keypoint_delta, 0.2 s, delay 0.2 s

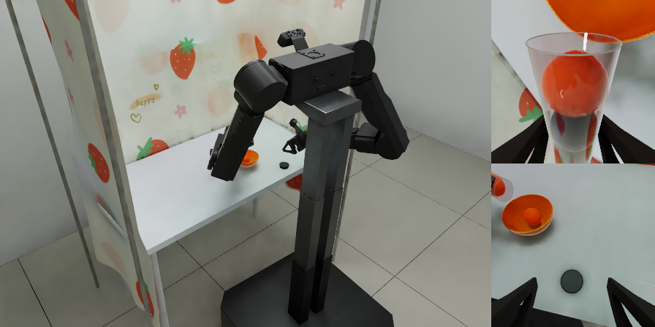R 201 982 1577, -60 64 48, 63 0 78, 75. L -98 1002 1554, -49 80 36, 27 52 -81, 46. Base. Camera 1104, 0 56 83, 100 0 0

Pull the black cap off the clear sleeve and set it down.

R500500500498500497503500504 L506497503477471533503519460 B500500500
